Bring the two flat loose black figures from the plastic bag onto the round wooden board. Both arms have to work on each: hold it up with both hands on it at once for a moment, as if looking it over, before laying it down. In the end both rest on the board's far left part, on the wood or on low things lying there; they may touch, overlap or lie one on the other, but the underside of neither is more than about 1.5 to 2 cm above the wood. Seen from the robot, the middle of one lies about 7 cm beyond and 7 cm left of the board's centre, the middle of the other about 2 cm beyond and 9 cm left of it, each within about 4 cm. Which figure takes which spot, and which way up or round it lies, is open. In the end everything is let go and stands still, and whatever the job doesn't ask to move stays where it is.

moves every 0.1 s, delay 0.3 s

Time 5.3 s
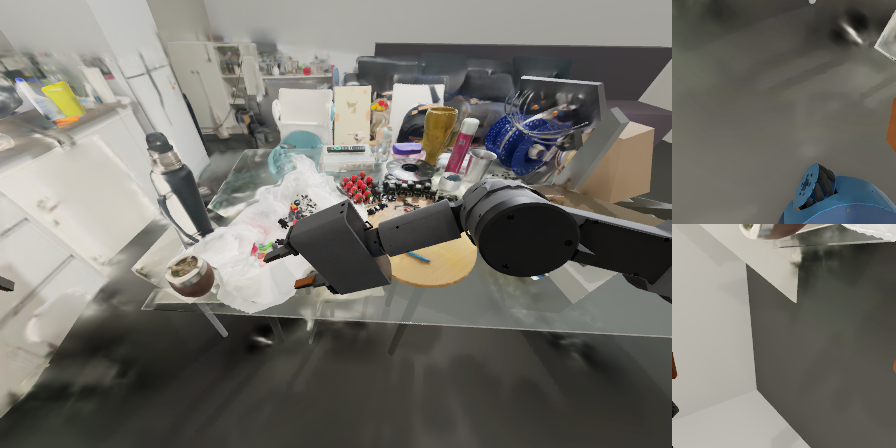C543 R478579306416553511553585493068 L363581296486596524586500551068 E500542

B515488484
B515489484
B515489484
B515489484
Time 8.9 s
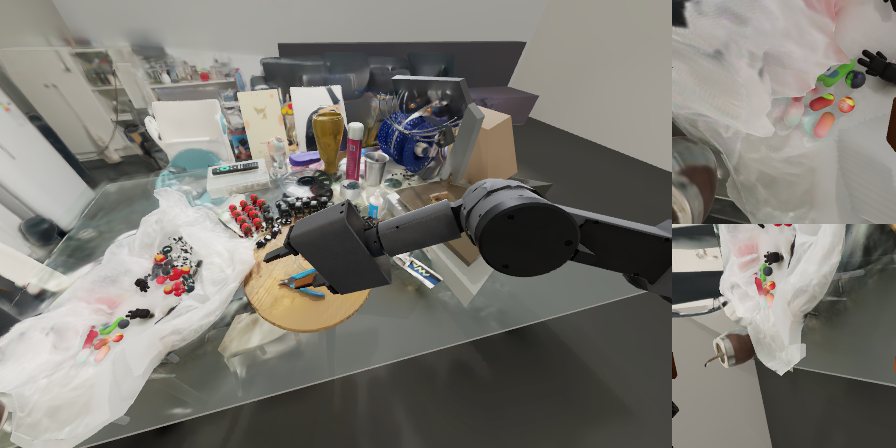C542 R477577307416553511553585493068 L362579297486596524586500550068 E500542

B515489483
B515489484
B515489484
B515488484
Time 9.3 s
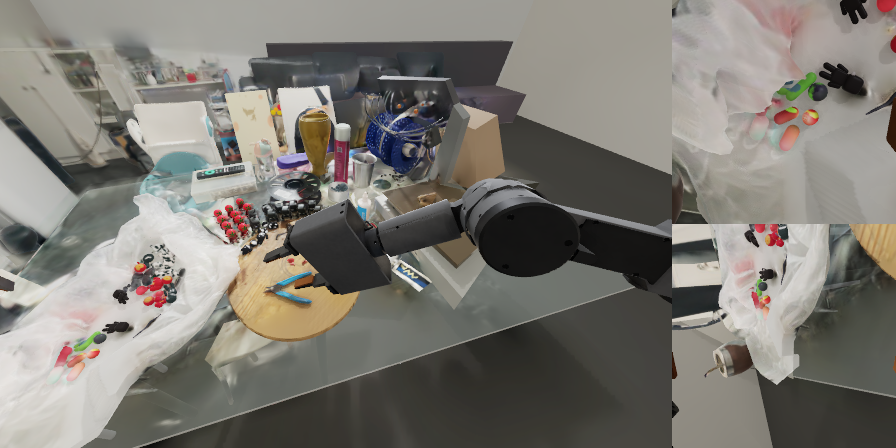C542 R479582309416553511553585492068 L364585299486596524587500550068 E500542

B515488484
B515488484
B516489484
B516489484
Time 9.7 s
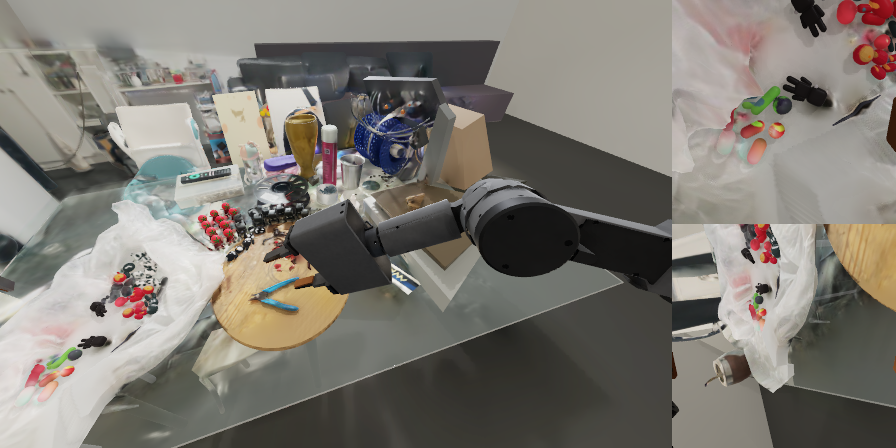C542 R479575305416553510553585493068 L364578294486596524586500551068 E500542

B516489484
B511492488
B507494493
hold
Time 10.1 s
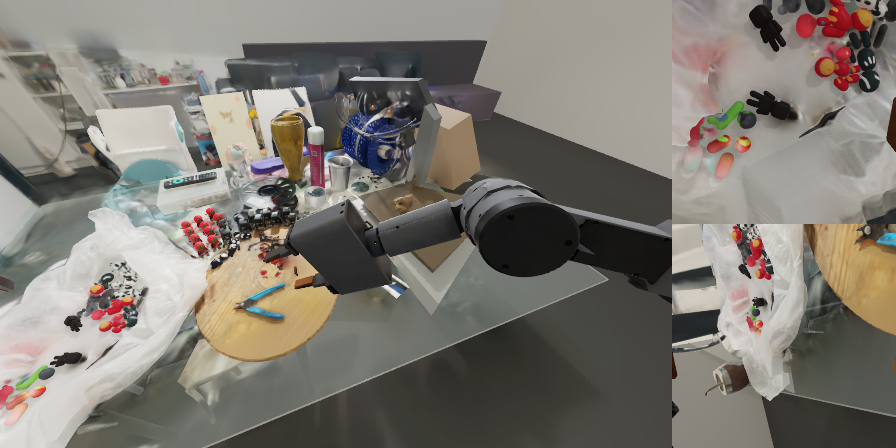C542 R475578308416553510553585493068 L360580297486596524586500551068 E500542

hold
hold
hold
hold
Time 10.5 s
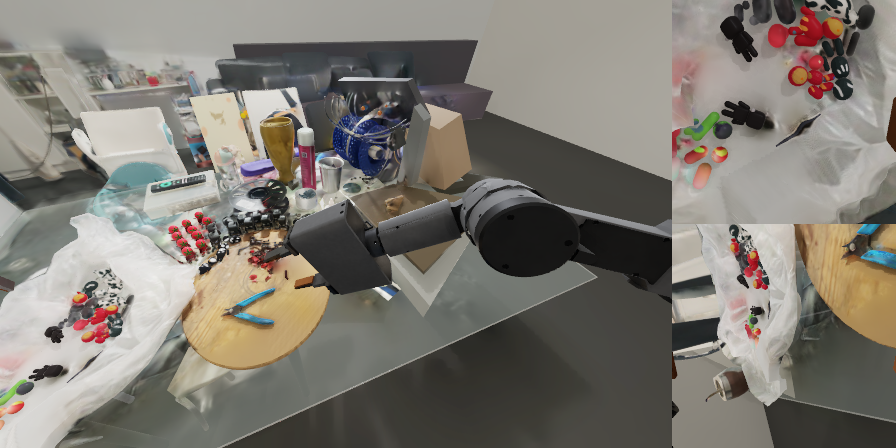C542 R482575311416553510553585493068 L368577299486596524585500552068 E500542

L500501500499499500500
L499505500499496499500
L499510499499491498500
L500515498499486497500
L500520497499483496500
L499523496498481496500
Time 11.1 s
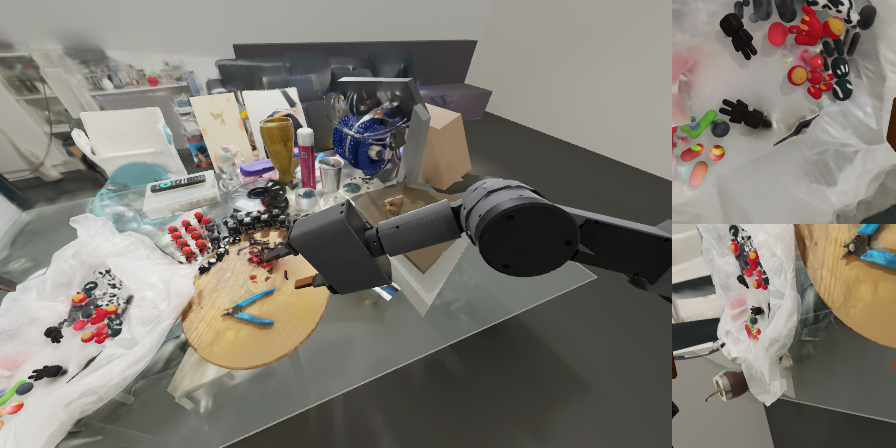C542 R482575311416553509553585493068 L368578298486596522583499556068 E500542

L498525494498479496500
L499527493498477497500
L499529492497475497500
L499529491497475497500
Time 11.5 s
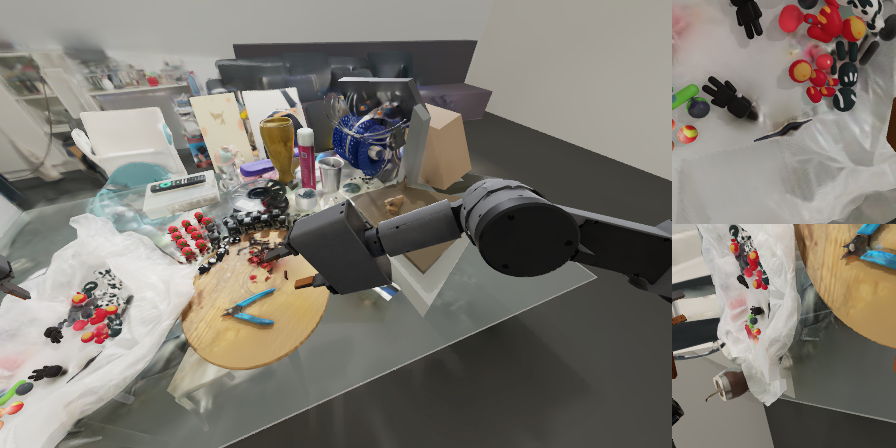C542 R482575311416553509553585493068 L368587297486598517565496576068 E500542

L499528490498475497500
L498527489498476498500
L498525489497478499500
L499523489498480499500
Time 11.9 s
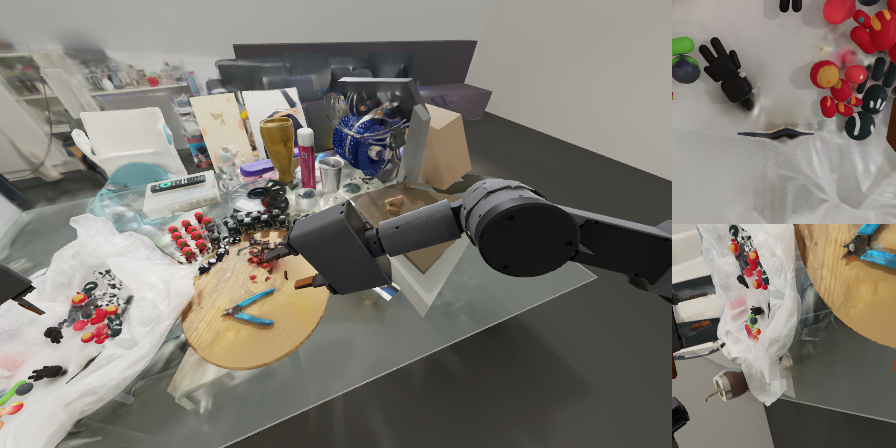C541 R482575311416553509553585493068 L367599294486599508531496595068 E500542

L499520490498482500500
L499516492498485500500
L499512494499489500500
L500507496499494500500
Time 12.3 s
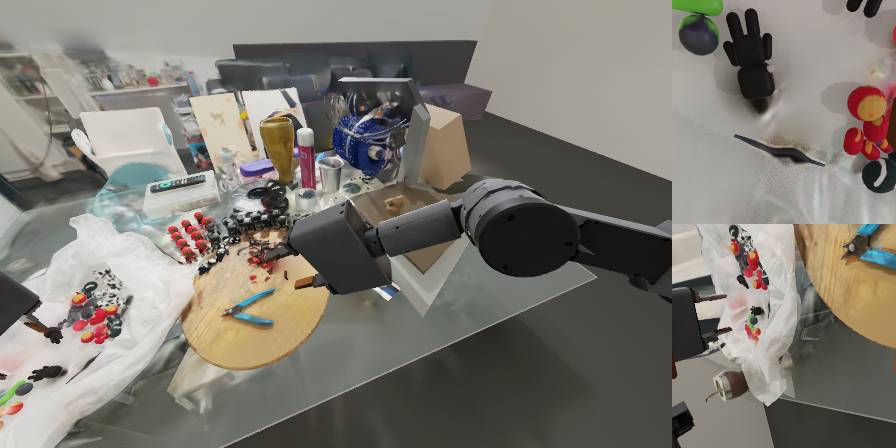C542 R479576308416553510553585493068 L363611288486599501499499600068 E500542

L500502498
hold
hold
hold
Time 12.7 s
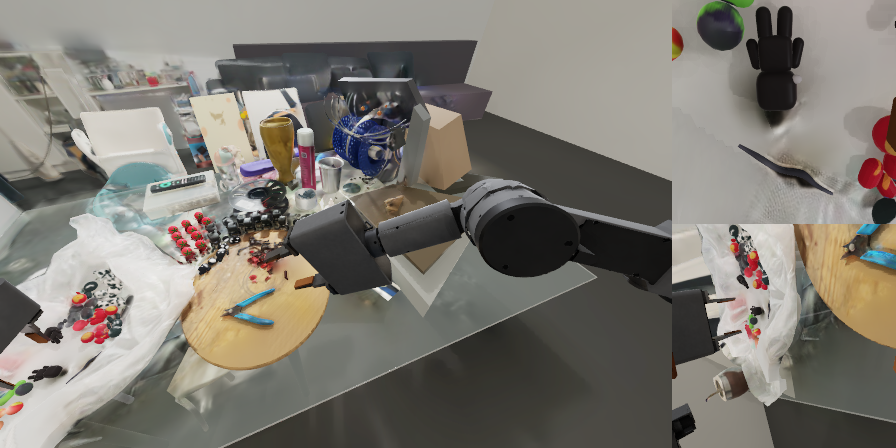C542 R479576308416553510553585493068 L363615286486599498486500599068 E500542

hold
L500504500500500500463
L500508500500500500463
L500509500499500500486
L500509500
L501510500
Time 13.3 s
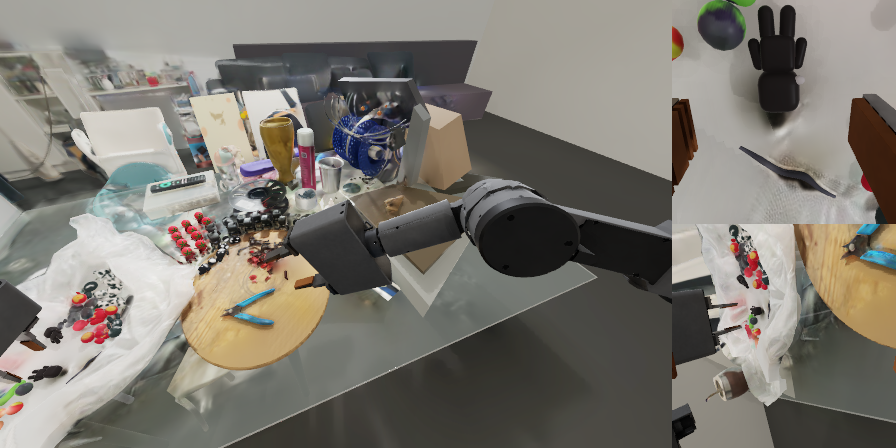C542 R479576308416553510553585493068 L363616286486599498486500599040 E500542

L501510500
L500511500
L500512500
L500512500
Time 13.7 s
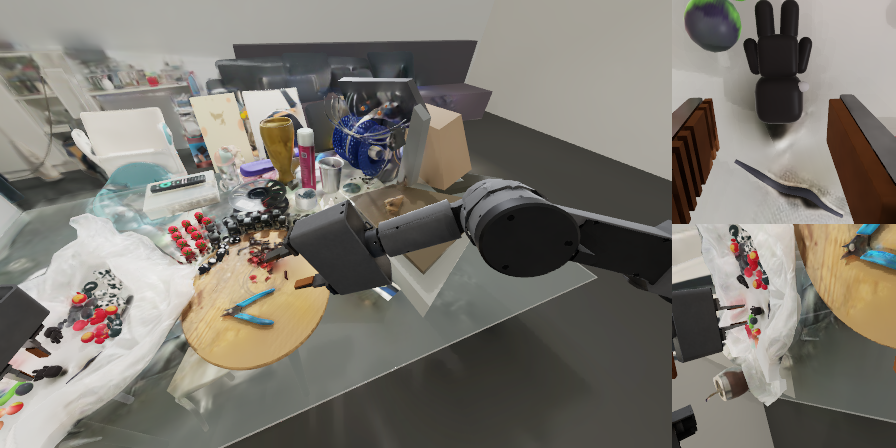C542 R479576308416553510553585493068 L363620286486599497486501599032 E500542

L500511500
L500509500
L500508500
L500506500
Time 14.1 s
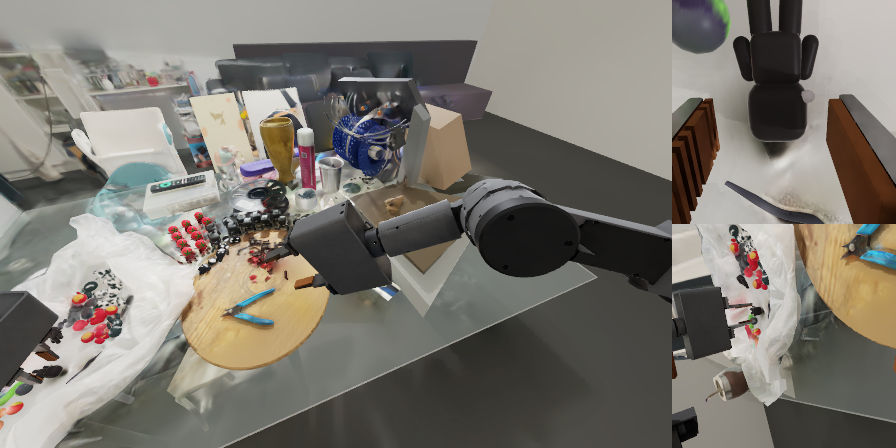C542 R479576308416553510553585493068 L364625286486599497486501599032 E500542

L500505500
L500504500
L500503500
hold
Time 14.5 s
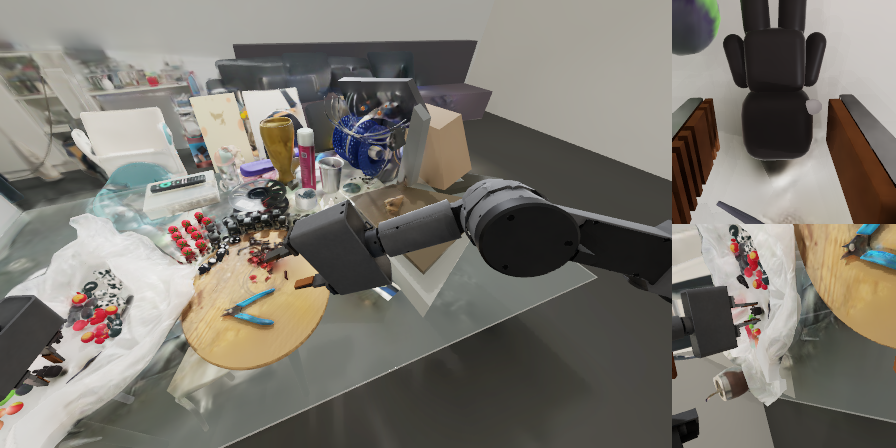C542 R479576308416553510553585493068 L364628286486599497486501599032 E500542

hold
L500500500499501500480
L500500500499500500480
L500500500500500500493
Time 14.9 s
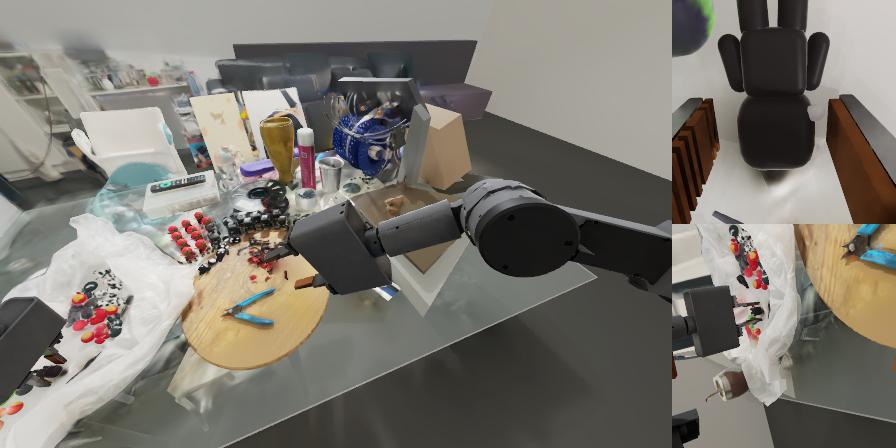C542 R479576308416553510553585493068 L364629286486599497486501599032 E500542

L500500500500500500493
L500499500500500500493
L500496500
L500493500
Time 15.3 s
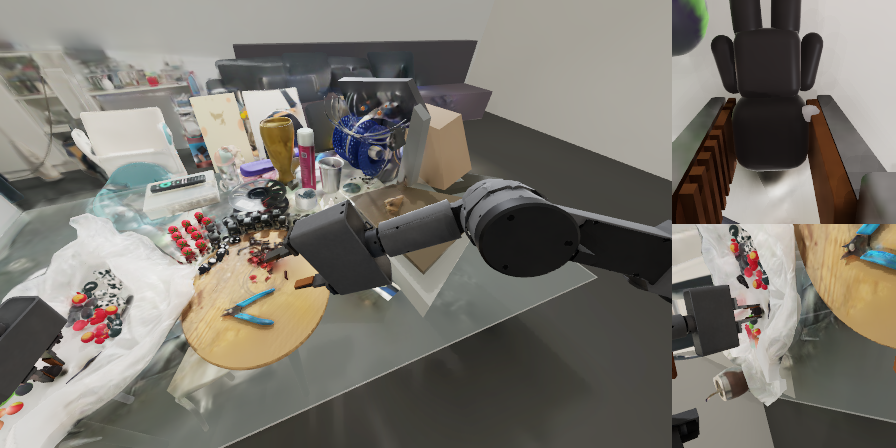C542 R479576308416553510553585493068 L363629286486599496486502599019 E500542

L500490500
L500487500
L500486500
L500487501
L500487501499509500490
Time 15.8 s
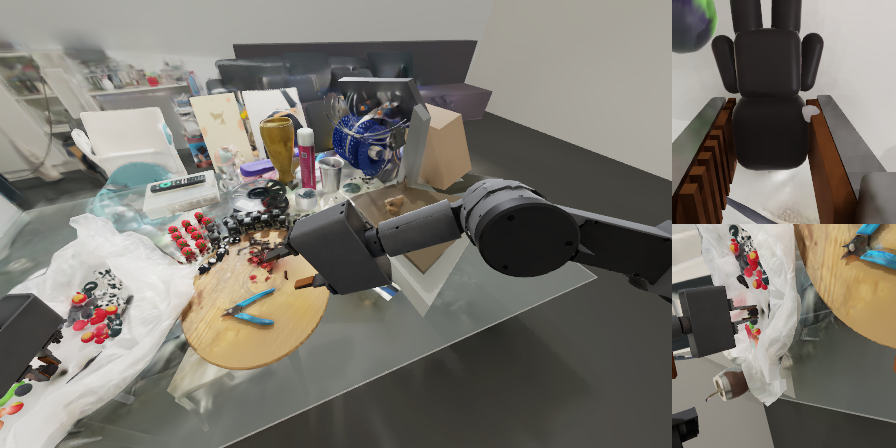C542 R479576308416553510553585493068 L364626286486599496486502599019 E500542

L500486500498517500490
L500486500498518499504
L500487500497518499500
L500487500497518499490
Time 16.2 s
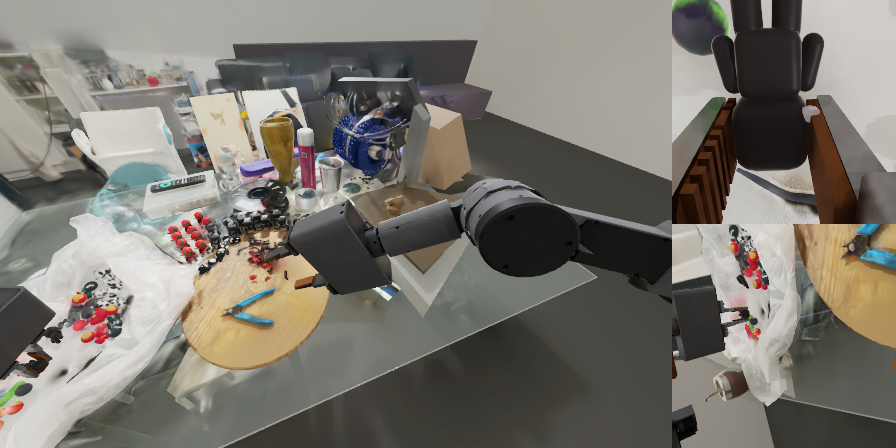C542 R479576308416553510553585493068 L363620286486599496495503600019 E500542

L500486500498518499490
L500492500499510500504
L500498500
L500500500500500500490
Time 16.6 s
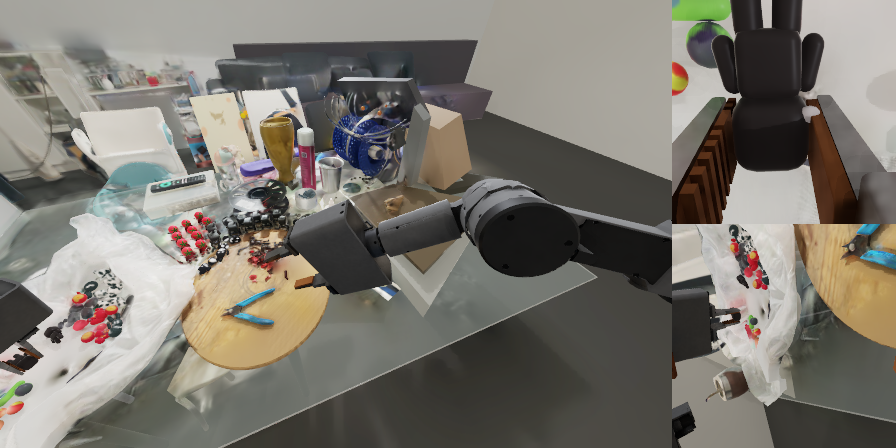C542 R482575311416553509553585493068 L367613287486599496523507597019 E500542

hold
L500499501500501500504
L502500502500503499500
L505500503500505499490
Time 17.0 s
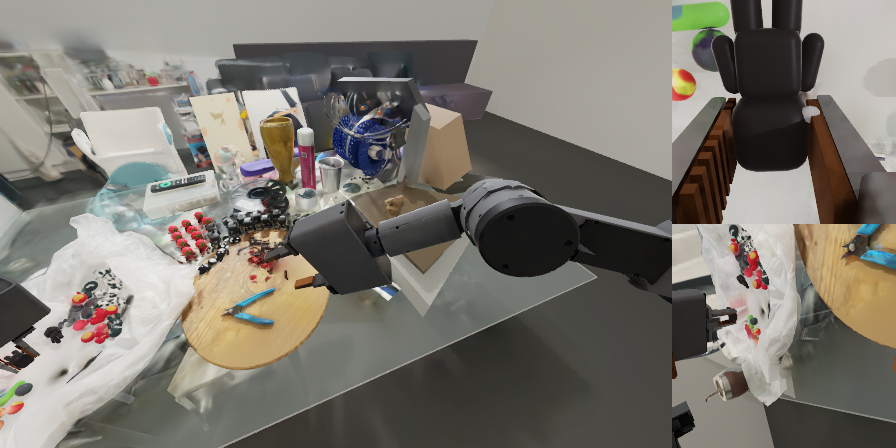C542 R482575311416553509553585493068 L367612287486599496528508596019 E500542

L507500504499507498490
L510500506499509497504
L512500507500511496500
L514500508500514496490
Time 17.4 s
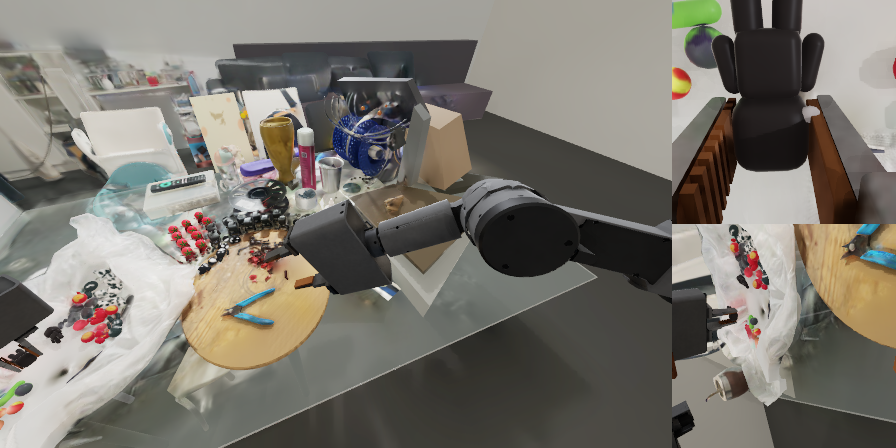C542 R482575311416553509553585493068 L368612288487599496533508594019 E500542

L516499509499516495490
L519499510499518495504
L521499510500519495500
L522498511501520494490
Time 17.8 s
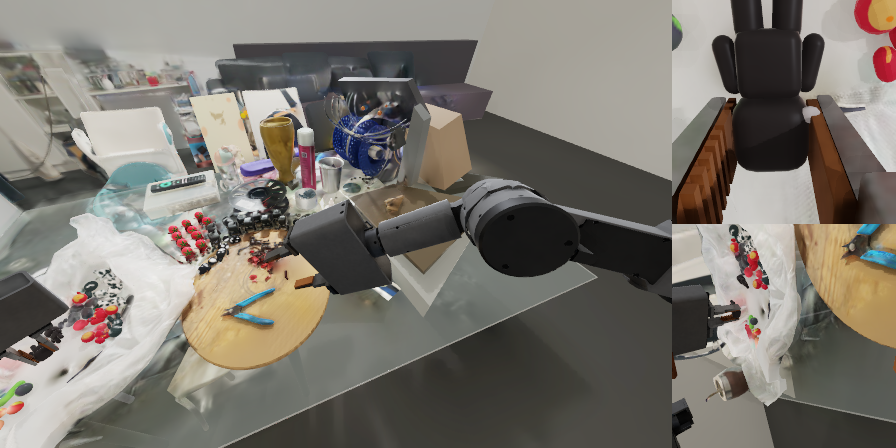C542 R482575311416553509553585493068 L373612291493600497551506586019 E500542

L524498511501521493490
L526498511501523493504
L527497512502524493500
L528496512503524493490
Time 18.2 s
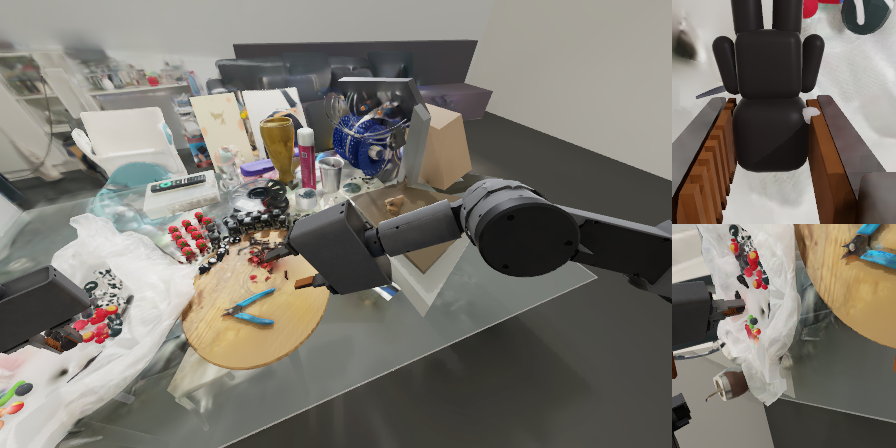C542 R482575311416553509553585493068 L382612295501600498574501567019 E500542

L530495511503525493490
L531494511503526492504
L532494511504527492500
L533493510505527492490
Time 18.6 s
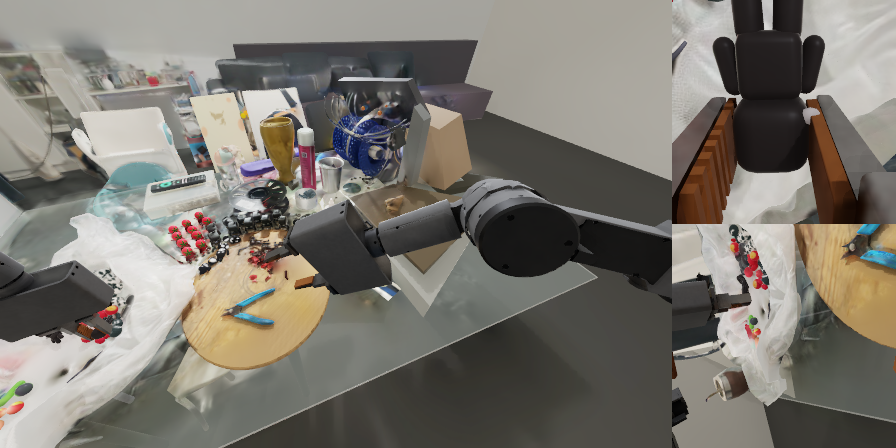C542 R482575311416553509553585493068 L394610300511599499593490536019 E500542

L534492509506526492490
L534492509507526492504
L534491509507527492500
L534491508507526492490
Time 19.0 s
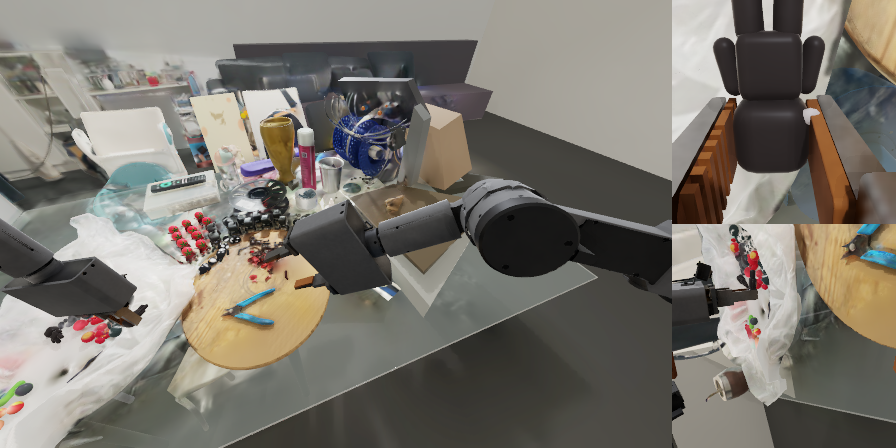C542 R477577309416553510553585493068 L402610304522597499597478494019 E500542

L534490507508525492490
L534489506509525492504
L534489505509525492500
L533489505509523492490
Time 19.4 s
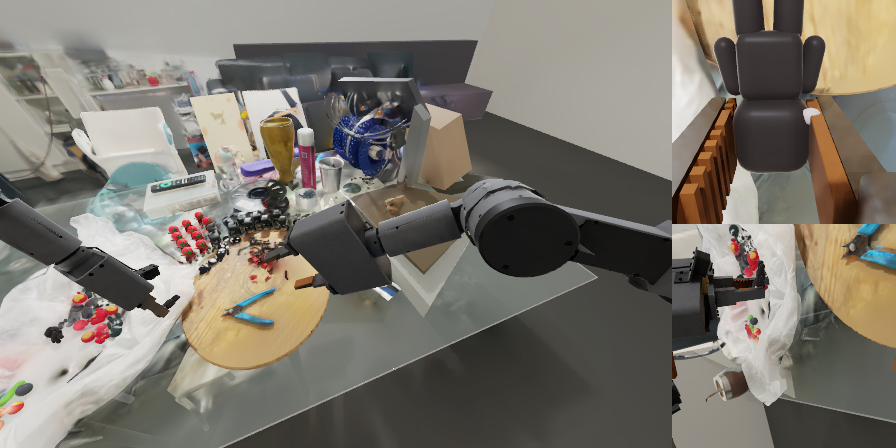C542 R477577309416553510553585493068 L417606307534594498583469454019 E500542

L532488504510522492490
L531488503510522492504
L529489503510520492500
L528489503509519492490
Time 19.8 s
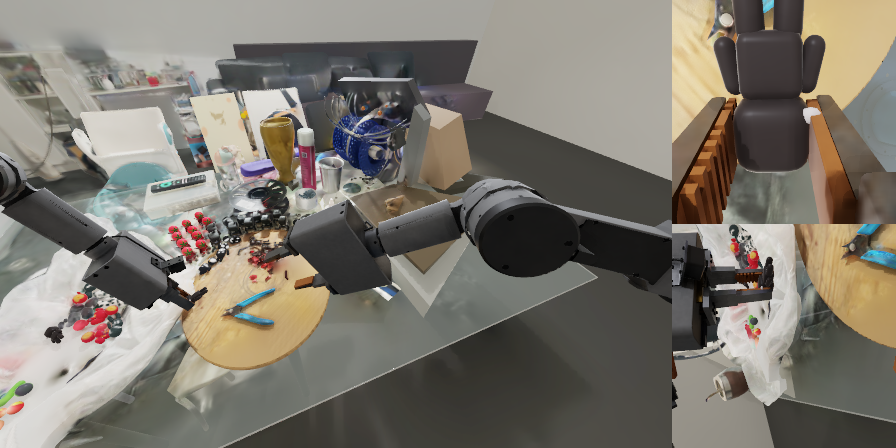C542 R477577309416553510553585493068 L431602309544590497557469423019 E500542

L527489502509518493490
L525489501509516494490
L523490501509515494490
L522490501509514494490
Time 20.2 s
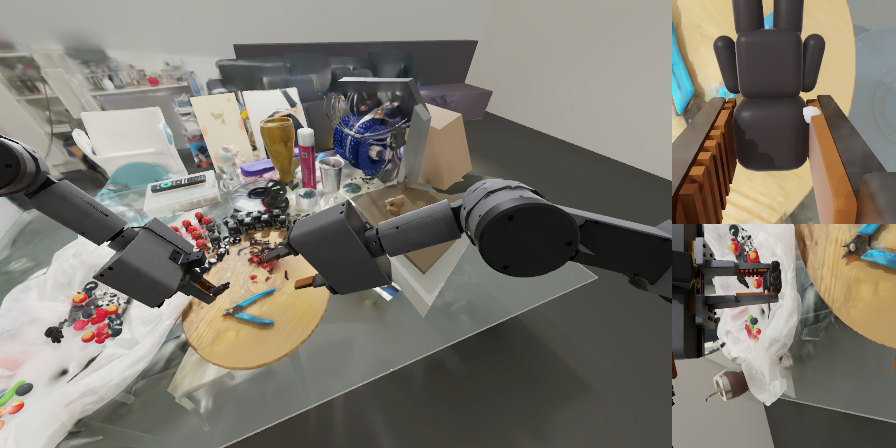C542 R477577309416553510553585493068 L443597310553585495527477406019 E500542

L520491500508512495490
L517492500507511495490
L514493501506509496490
L512494501505507497490
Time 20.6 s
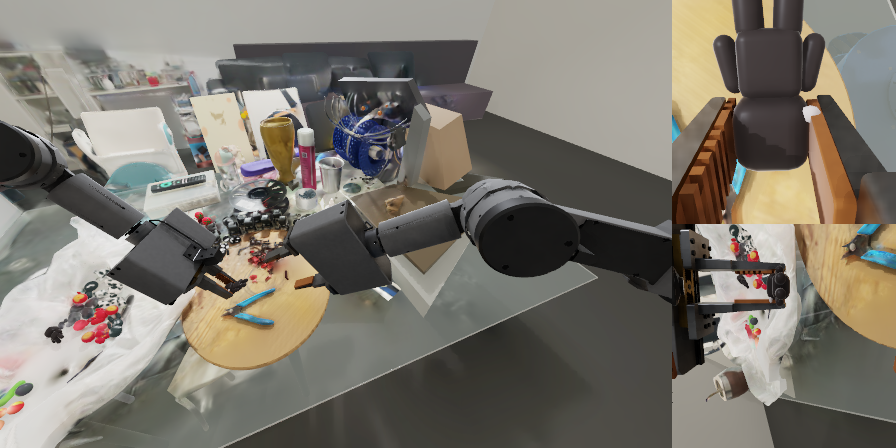C542 R477577309416553510553585493068 L452593311559580493504489401019 E500542

L510495500504506497490
L507496500503504498490
L504498500502502499490
hold
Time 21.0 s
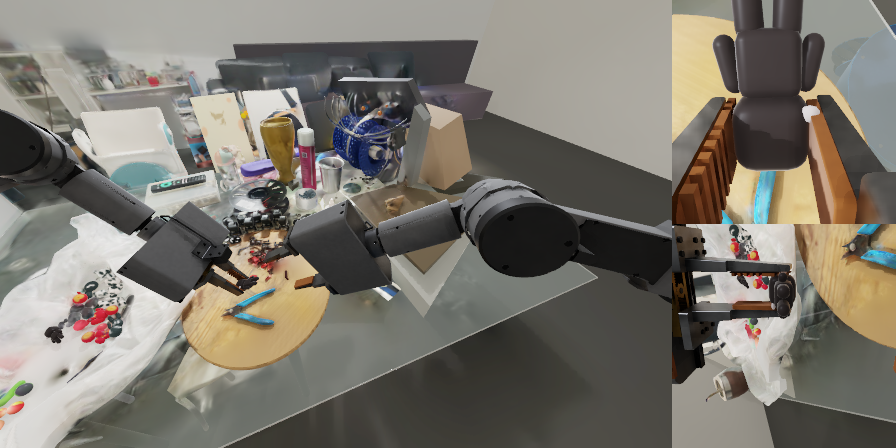C542 R477577309416553510553585493068 L458590311563578492491497400019 E500542

hold
hold
hold
hold
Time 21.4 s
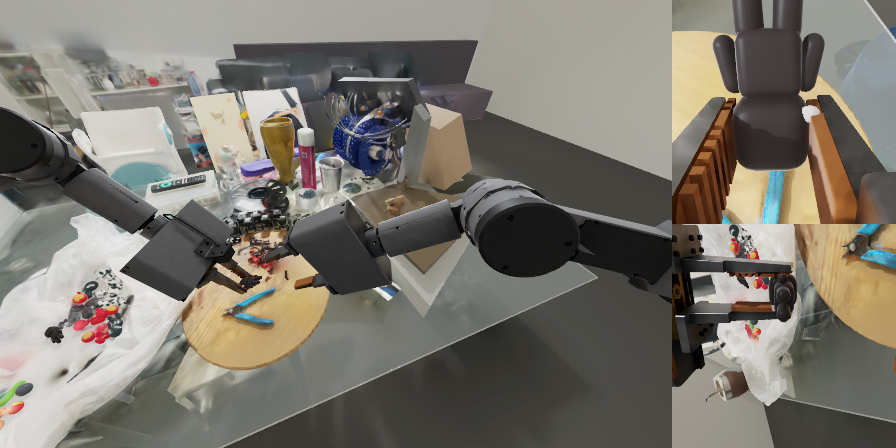C542 R477577309416553510553585493068 L459590311564577492488500401019 E500542

R491505502502500499500
R471518504504498497500
R456527501506497496500
R461523495505497497500
R481510495
R496502499
hold
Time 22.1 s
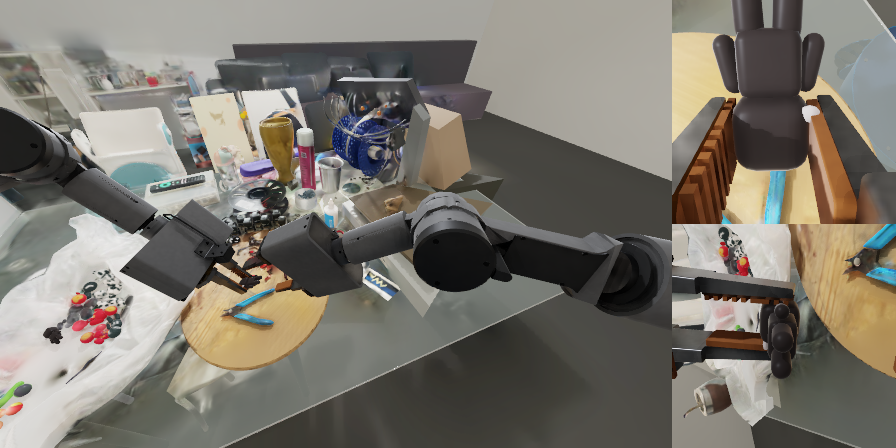C542 R467583309418556512556583500068 L462589310564577492488500401019 E500542

hold
hold
R500500500500500500460
R500499500500500500460
R500499500500500500467
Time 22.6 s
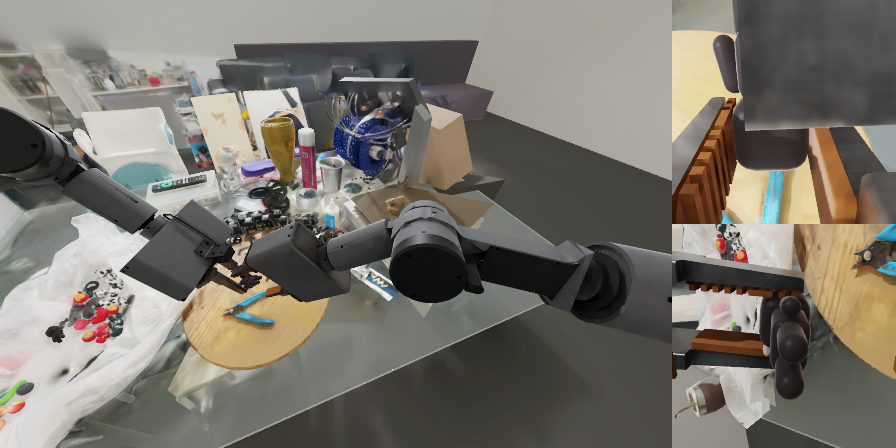C542 R462586310418556511557582501068 L459590311564577492488500401019 E500542

R500500500500500500479
R500500500500500500492
R500499500500500501493
R500499500500500500493
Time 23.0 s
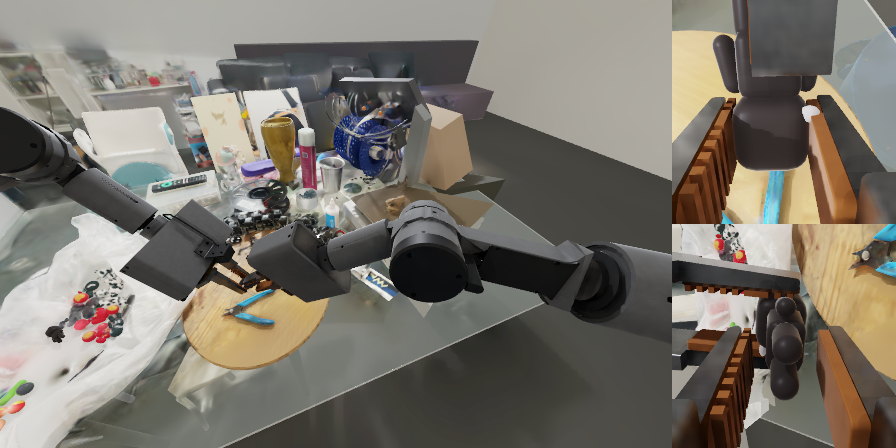C542 R462586310418557511557582501019 L459590311564577492488500401019 E500542

R500500500500500500493
hold
hold
hold
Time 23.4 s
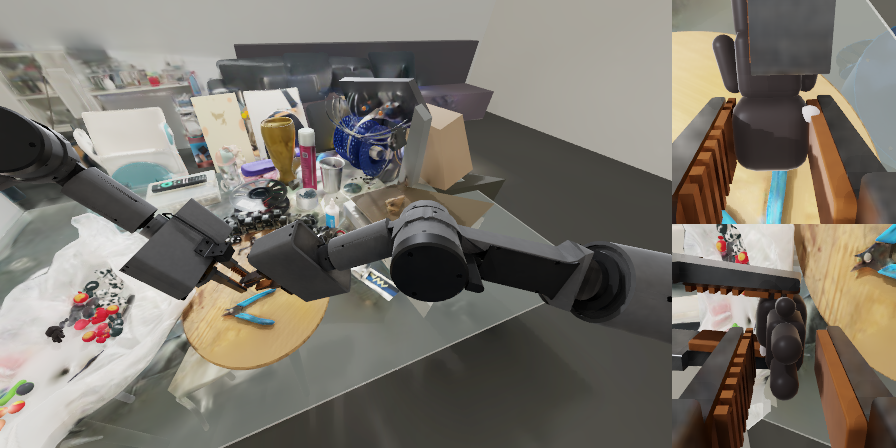C542 R462586310418556512556583501018 L459589311564577493488500401019 E500542

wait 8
L500500500500500500504
hold
R500500500500500500518 L500500500500500500490
R500500500500500500518
R500500500499500500507 L500500500500500500504
hold
L500500500500500500490
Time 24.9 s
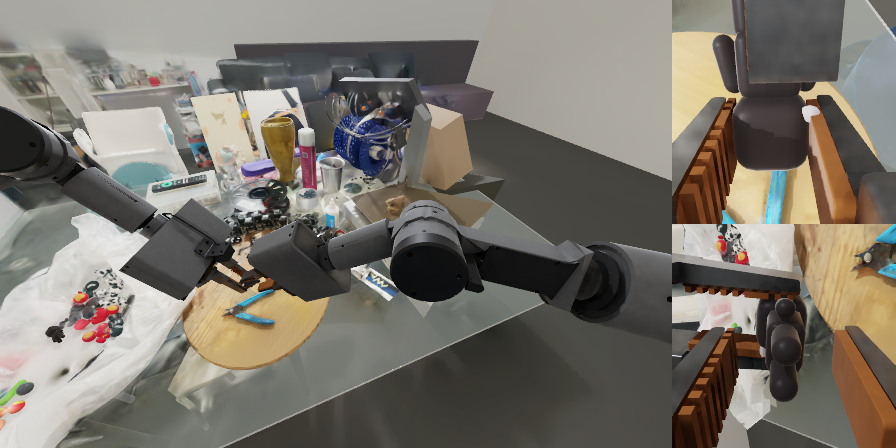C542 R462586310418556512556583501032 L460589311564577493488500401019 E500542

hold
hold
hold
hold
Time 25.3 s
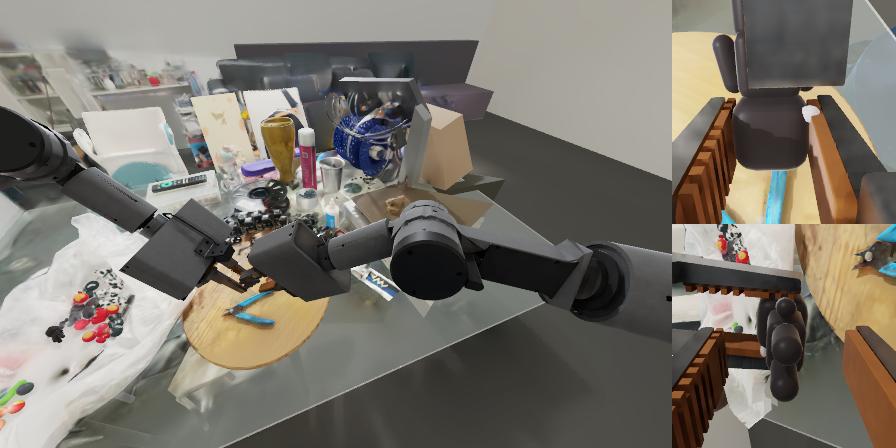C542 R462586310418556511556583501036 L460589311564577493488500401019 E500542

hold
R508494500
R527481498
R540472496
R534477496 L500499500500500500504
R516490499 L500499500500500500490
R504498500 L500500500500500500493
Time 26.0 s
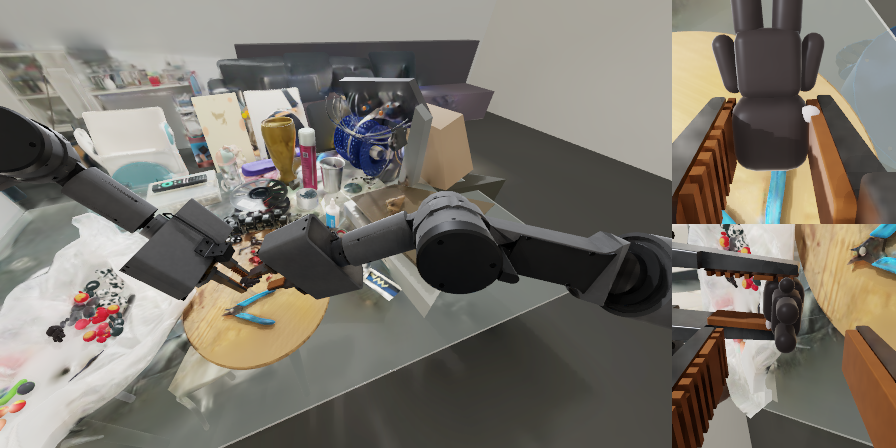C542 R469581309418556511556583501036 L460589311564577493488500401019 E500542

L500500500500500500493
L500500500500500500493
hold
L498502504499499501490
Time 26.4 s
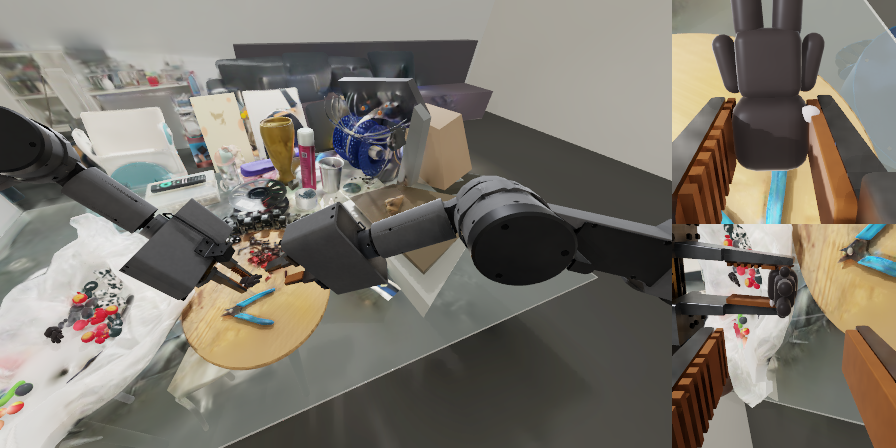C542 R478576306418556511556583500036 L462588309564577492488500401019 E500542

L494508513497494505490
L488517525495487509490
L481524534494482512490
L475529539493477515490
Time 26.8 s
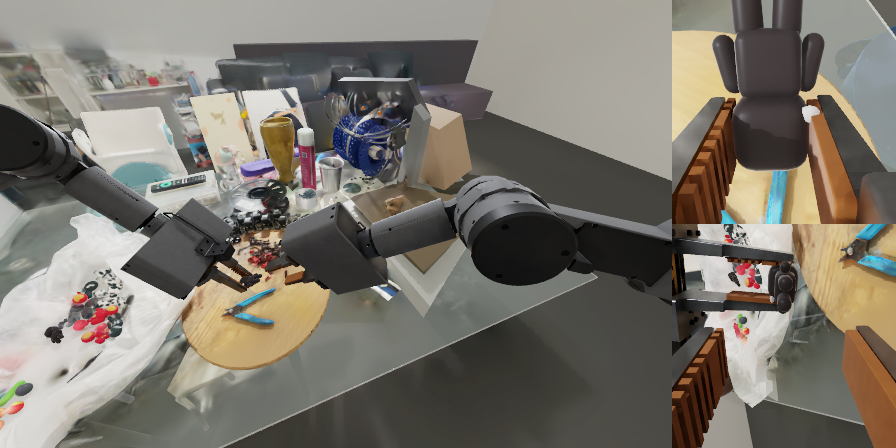C542 R478576306418556511556583500036 L462588311563578493490499401019 E500542

L471532541492473517490
L467533540492471518504
L465531535493471518500
L466527529495471517490
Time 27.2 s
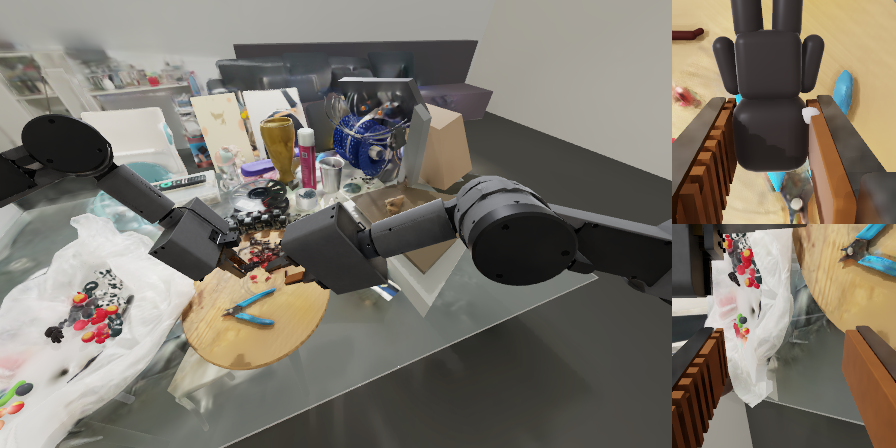C542 R475577308418556511556583501036 L450601328547588502523489403019 E500542

L468523523496473515490
L472518516498477513504
L479512510499483510500
L487507505499490506490
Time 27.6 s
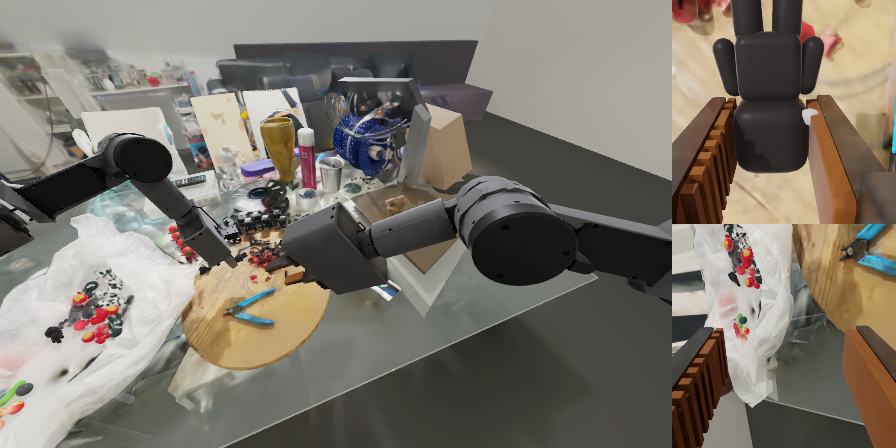C542 R475577308418556511556583501036 L435613342521597508565492424019 E500542

L495503501499496502490
L499500500500500501504
hold
L501500500500500500490
